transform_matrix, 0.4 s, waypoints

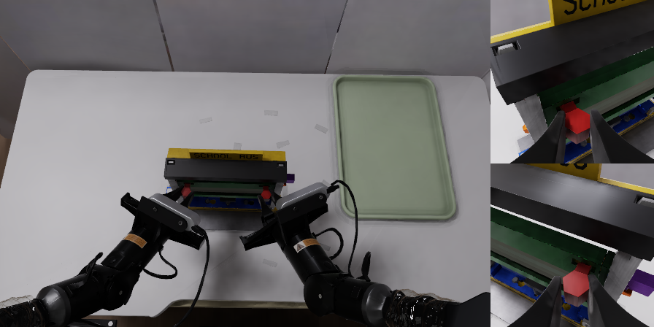R 264 -43 178, 80 40 -45, 45 -90 0, 17. L 264 112 180, 79 -43 -45, -48 -88 0, 17. Camera 32 2 929, 37 0 -93, 2 -100 1
right matrix: 0.400 0.445 0.801 0.264 0.200 -0.895 0.398 -0.043 0.894 0.001 -0.448 0.178; gripper: 0.017
left matrix: 0.393 -0.475 0.787 0.264 -0.211 -0.880 -0.426 0.112 0.895 0.001 -0.446 0.180; gripper: 0.017

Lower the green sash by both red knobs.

right matrix: 0.399 0.417 0.817 0.268 0.184 -0.909 0.374 -0.050 0.898 0.001 -0.439 0.180; gripper: 0.000
left matrix: 0.401 -0.443 0.802 0.266 -0.197 -0.896 -0.397 0.124 0.895 0.001 -0.447 0.179; gripper: 0.000
